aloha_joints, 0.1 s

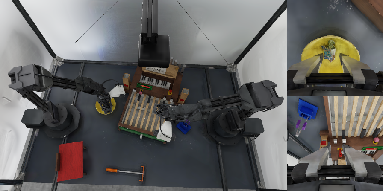R joints 8 3 10 -20 85 -62, 15 -124 206, 34 -8 -94, 24 97 0, 27. L joints 23 1 46 3 43 -1, 103 225 33, 0 0 -100, -92 -39 0, 38. Camera -283 6 998, 43 0 -90, 4 -100 2
[0.403, 0.024, 0.808, 0.048, 0.745, -0.020, 0.61, 0.145, 0.052, 0.168, -0.345, 1.487, -1.087, 0.43]

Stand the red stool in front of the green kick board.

[0.403, 0.014, 0.805, 0.048, 0.754, -0.020, 0.63, 0.145, 0.052, 0.168, -0.345, 1.487, -1.087, 0.43]
